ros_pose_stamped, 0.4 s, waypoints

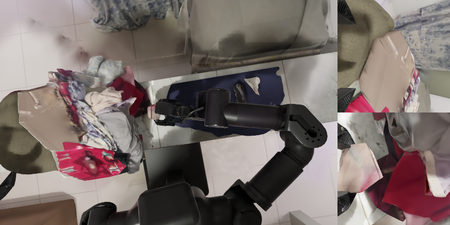R 366 6 89, 16 60 -79, 95 -30 -3, 67. L 263 546 310, 72 -40 -57, -49 -87 -1, 103. Camera 308 -55 990, 5 1 -100, -16 -99 -2
right_pose: {position: {x: 0.3658, y: 0.0061, z: 0.0886}, orientation: {x: -0.765, y: -0.555, z: -0.254, w: 0.207}}
right_gripper: {position: 0.0667}
left_pose: {position: {x: 0.2627, y: 0.5463, z: 0.3102}, orientation: {x: 0.856, y: -0.229, z: 0.449, w: 0.115}}
left_gripper: {position: 0.1030}

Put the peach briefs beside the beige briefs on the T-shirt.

right_pose: {position: {x: 0.4806, y: -0.0911, z: 0.1417}, orientation: {x: -0.744, y: -0.514, z: -0.359, w: 0.231}}
right_gripper: {position: 0.0265}
